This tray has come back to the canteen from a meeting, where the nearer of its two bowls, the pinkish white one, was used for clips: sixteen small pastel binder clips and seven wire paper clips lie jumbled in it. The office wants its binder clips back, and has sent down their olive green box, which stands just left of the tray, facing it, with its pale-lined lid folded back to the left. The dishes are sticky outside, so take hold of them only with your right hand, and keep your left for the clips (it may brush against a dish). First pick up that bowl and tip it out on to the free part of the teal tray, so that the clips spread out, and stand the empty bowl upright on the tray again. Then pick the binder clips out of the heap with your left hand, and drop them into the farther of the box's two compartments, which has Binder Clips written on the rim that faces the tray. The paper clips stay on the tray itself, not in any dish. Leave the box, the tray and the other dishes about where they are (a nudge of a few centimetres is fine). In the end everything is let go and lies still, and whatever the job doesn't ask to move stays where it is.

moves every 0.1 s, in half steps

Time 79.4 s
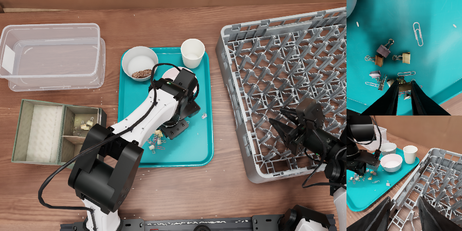C572 R564675308436540566573502569039 L494716308495600495563499422018

L512462505507498489500
L512462505507498491500
L511468507507500491500
L508480505506500494500
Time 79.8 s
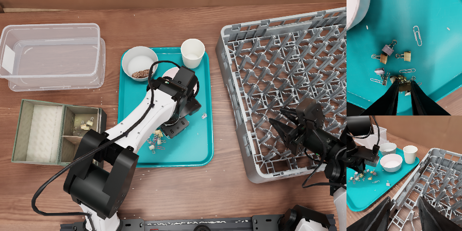C572 R564675308436540566573502569039 L495711309497600499563501422018

L506494500
L504500496
L502502496
hold
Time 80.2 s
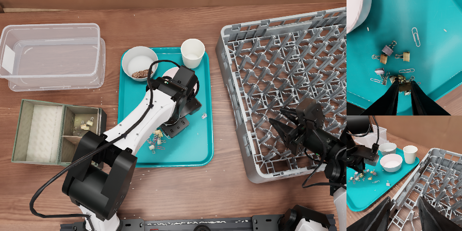C572 R564675308436540566573502569039 L495711309498600499563500422018

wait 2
L484498499498496500500
L468492499498492500500
L442486501500486500500
L422480498500480500500
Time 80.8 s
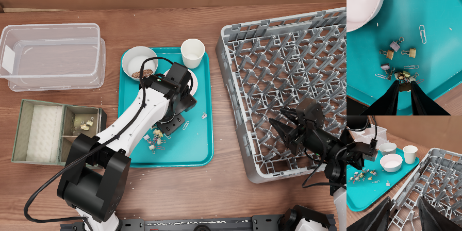C572 R564675308436540566573502569039 L491708310500600500567500426018

L413486491498480502500
L411490487496478502500
L411492487494478502500
L409492485494476502500
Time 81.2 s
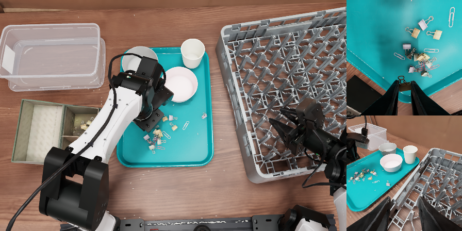C572 R564675308436540566573502569039 L476703311500600501578501437018

L411492487494474502500
L413492485494474502500
L419494486494476502500
L419492488496476500500
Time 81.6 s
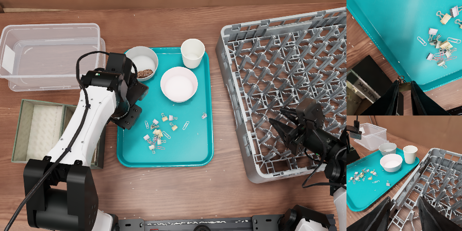C572 R564675308436540566573502569039 L462700311499600500587501451018

L417492489496476500500
L417490493496476500500
L417492495498476500500
L418492503500478500500
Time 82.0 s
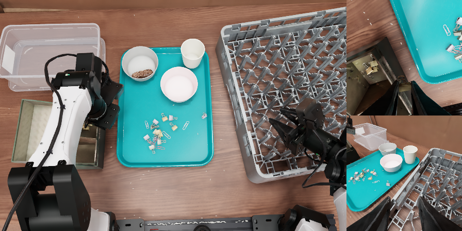C572 R564675308436540566573502569039 L447698309500600498594500465018

L422490506502480500500
L440494507502486500500
L454510506500492500500
L464524503498496500500
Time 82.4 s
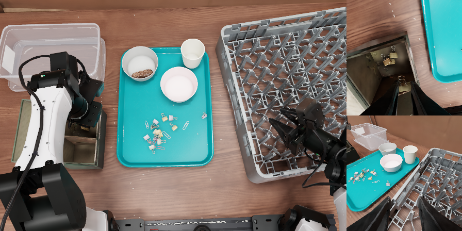C572 R564675308436540566573502569039 L438697309500600500597500475018

L468530503496496500500
L472534502
L478538498492498499500
L480540496492498499500
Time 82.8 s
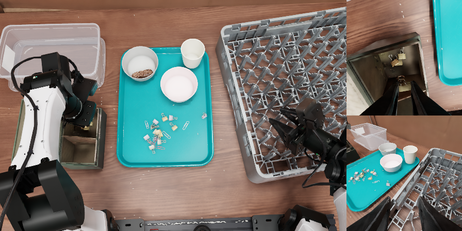C572 R564675308436540566573502569039 L434698310499600501597501477018

L481540493492498499500
L483540491492498499500
L485542487490498497500
L489544485488498497500
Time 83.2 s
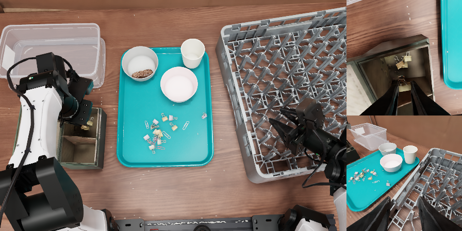C572 R564675308436540566573502569039 L431699311499600503598502479018

L493542485488500497500
L497538484488500497500
L499536484488500497500
L499536484490500497500
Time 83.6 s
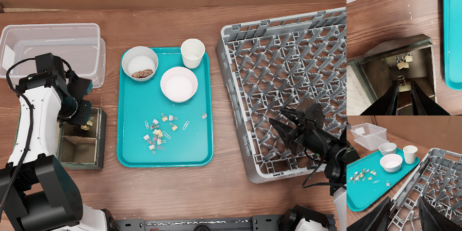C572 R564675308436540566573502569039 L430700311499600502598502479018

L499536484490500497500
L499528486490502499500
L500514494
L500506498
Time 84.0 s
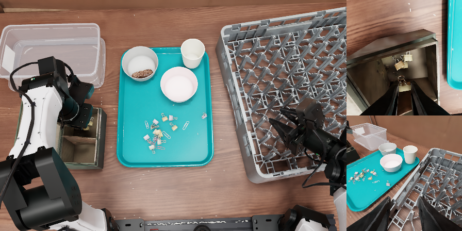C572 R564675308436540566573502569039 L430704309500600498598499479018

hold
hold
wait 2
L498500500500500500514
L498500500500500500510
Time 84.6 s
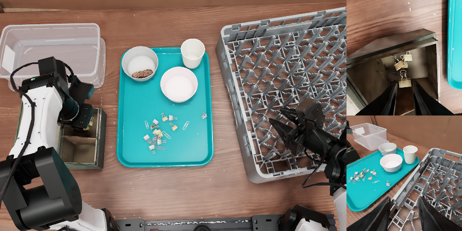C572 R564675308436540566573502569039 L430704309500600498598499479026

hold
hold
hold
hold
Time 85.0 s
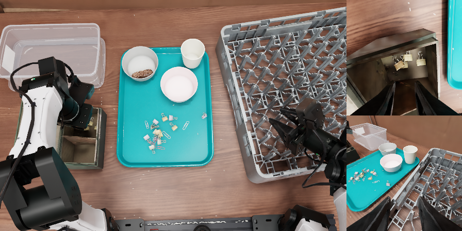C572 R564675308436540566573502569039 L430704309500600498598499478029

hold
L506480502500494500500
L512460503500490500500
L539456513502482502500
L561456533508476503500
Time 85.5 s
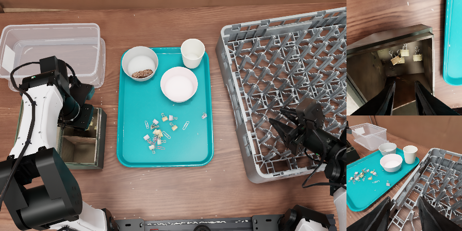C572 R564675308436540566573502569039 L433702308501600494598498482029

L583462537510472503500
L563466529510476501500
L560476527510470501500
L568482529510468501500
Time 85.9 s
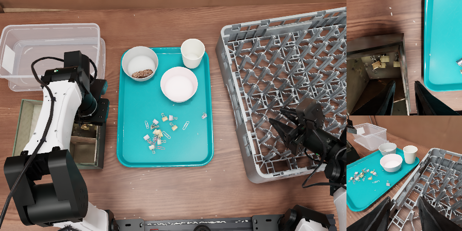C572 R564675308436540566573502569039 L444701310500600494600500492029

L587490531508464501500
L568490529508470501500
L567500529506466500500
L571504532506464500500
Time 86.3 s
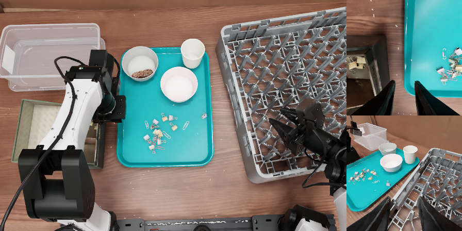C572 R564675308436540566573502569039 L455703312499600494600501504029

L587508535508462499500
L567502529508468499500
L564502527508466499500
L571502532506466500500
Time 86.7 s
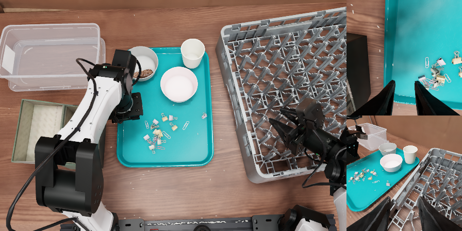C572 R564675308436540566573502569039 L464706314499600495599502516029

L589508535506464500500
L568502529506472498500
L568502527508470497500
L575504530508468497500
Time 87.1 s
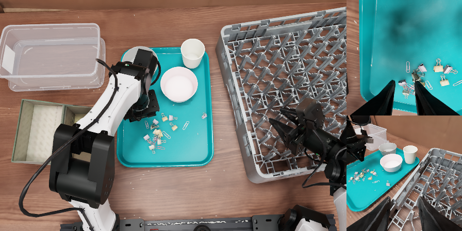C572 R564675308436540566573502569039 L475710317499600495596503529029

L568502529508474497500
L564506523506476498500
L560506525506476498500
L554518526506478498500
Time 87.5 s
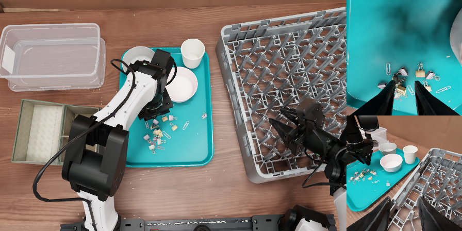C572 R564675308436540566573502569039 L484714319499600495592503538029

L544526519506482498500
L527516514504486498500
L519516507502490498500
L516520503502494498500
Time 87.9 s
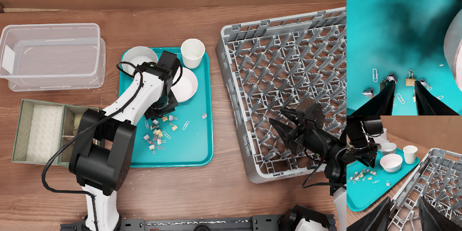C572 R564675308436540566573502569039 L487718321500600498590501544029

L516522501
L511518493
L509518489
L509518491
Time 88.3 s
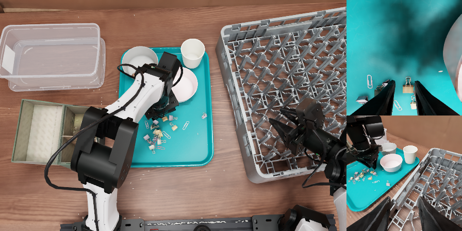C572 R564675308436540566573502569039 L487721322500600499590500544029

L507520491
L505522492
L506522494
L506516494
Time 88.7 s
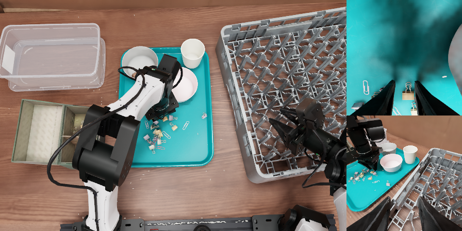C572 R564675308436540566573502569039 L487723322500600498590500544029

L505508492
L506504494
L506504494
L505504492
L506504494
L506504494
L506504494
L504504494
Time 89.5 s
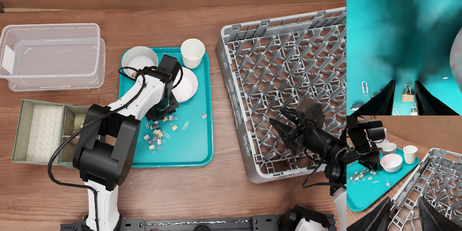C572 R564675308436540566573502569039 L487724322500600498589500545028

L504504494
L504504494
L504504494
L502504494
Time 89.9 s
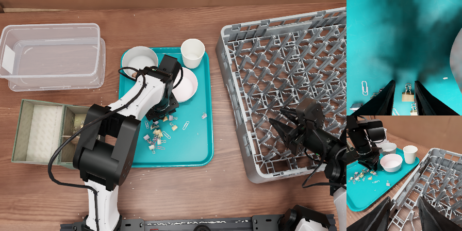C572 R564675308436540566573502569039 L487724322500600498589501545028

L502504494
L502504494
L502504494
L502504494
L502504494
L505502488
L509502481
L510502477
L512502471
L516504469
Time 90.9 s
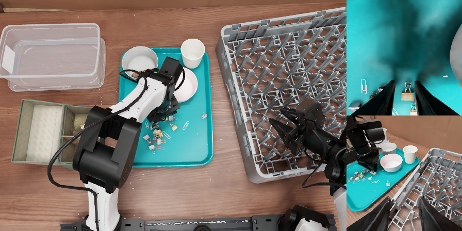C572 R564675308436540566573502569039 L488724321499600500589501546028

L515504467494502498500
L514504469494502498500
L510504473494502498500
L508504477494502496500
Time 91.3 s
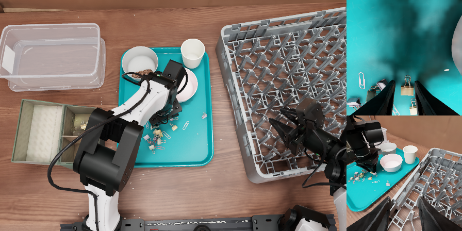C572 R564675308436540566573502569039 L489724319498600501589501546028

L506504479494502496500
L506504479494502496500
L506504479494504496500
L506504479494504496500
L506504479494504498500
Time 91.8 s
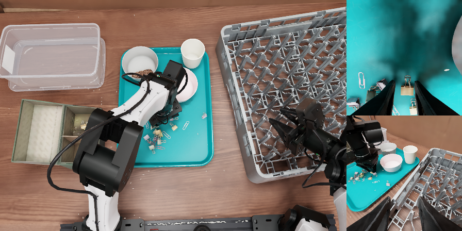C572 R564675308436540566573502569039 L489724319498600501589501546028

L506504479494504498500
L507504481494504498500
L507504481494504496500
L507504481494504496500
L506504479494504496500
L506504479494504496500
L506504479492504497495
L506504479492504499495
L505504484494504498493
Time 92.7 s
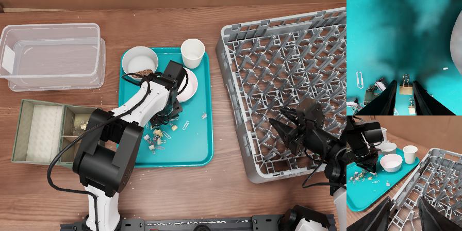C572 R564675308436540566573502569039 L490724319499600501589500546023

L503502486494502498493
L501502486494502498493
L499502488496502500493
L497502490496502500494
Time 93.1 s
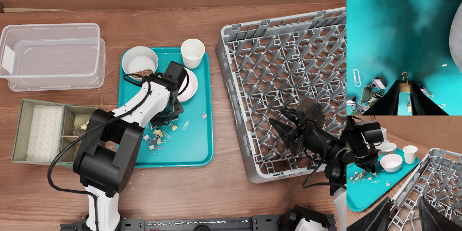C572 R564675308436540566573502569039 L490724318500600500589500546016

L495502492496500500494
L495502492496500502495
L495502492496500502495
L498484496496500500507
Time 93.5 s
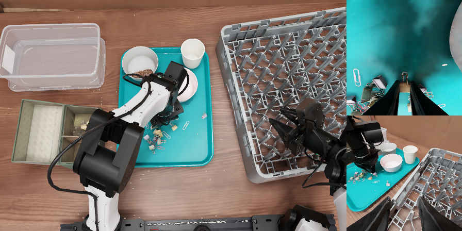C572 R564675308436540566573502569039 L490724318500600499589500546016

L500466502
L503450512
L507432536512500497500
L512416551520500496500
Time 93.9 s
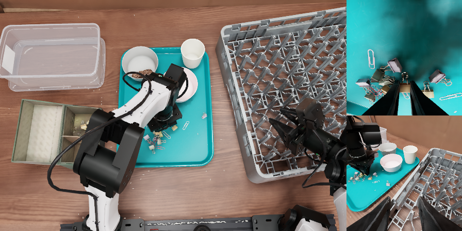C572 R564675308436540566573502569039 L489722311497599488589508545016

L512406555524500494500
L512418555526500494500
L513428557528500494500
L510440553526500494500
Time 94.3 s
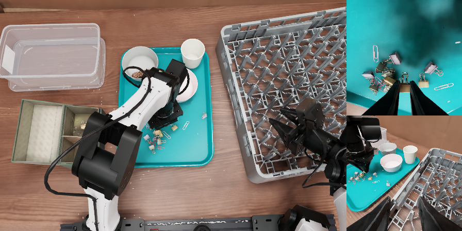C572 R564675308436540566573502569039 L489718312497599488589508544016

L510444549524500494500
L508446550524498494500
L508446552524498494500
L507452544520498494500
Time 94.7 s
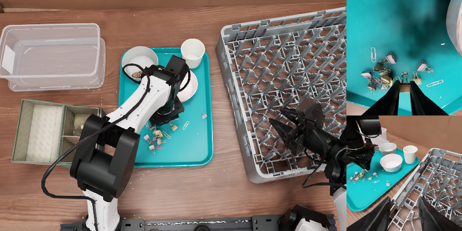C572 R564675308436540566573502569039 L491713315500600494589503545016

L502468528514498497500
L495490514506498502500
L492502505
L494504502
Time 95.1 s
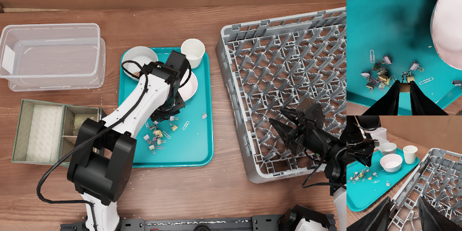C572 R564675308436540566573502569039 L491710317501600498589500545016

L496504502
hold
hold
hold
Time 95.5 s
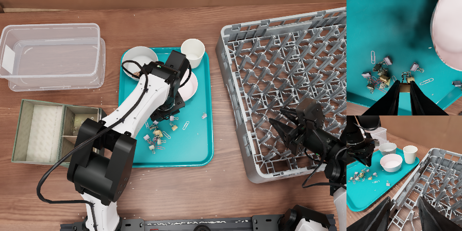C572 R564675308436540566573502569039 L491710318500600498589501545016

hold
L500504498
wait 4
L488500497498502500500
L473496494498504500500
L447488492500508500500
L425480486500514500500
L422474478500516500500
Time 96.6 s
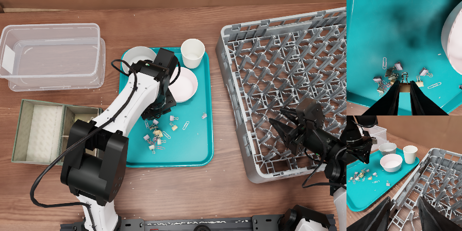C572 R564675308436540566573502569039 L483709318500600498590501544016

L422470476500520498500
L420472474500524500500
L417474470498526500500
L415474471498528500500
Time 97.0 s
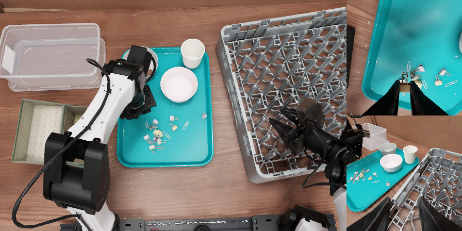C572 R564675308436540566573502569039 L470704317500600499593501537016

L417474470498528498500
L419476470498528498500
L419480470498530498500
L419482470500532498500
